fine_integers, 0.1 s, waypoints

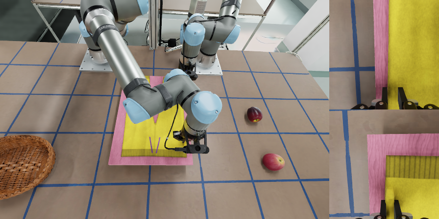R 625 155 104, 0 0 -100, -1 -100 0, 12. L 300 163 104, 0 0 -100, -2 -100 0, 16. Camera 812 22 706, -50 6 -87, 2 100 6
62542,15486,10366,31403,-114,-51,1160,30047,16291,10385,-31396,280,-33,1614

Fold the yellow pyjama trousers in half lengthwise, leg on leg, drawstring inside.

62584,15351,10111,31454,-53,-89,0,30073,16335,10115,-31392,222,21,10
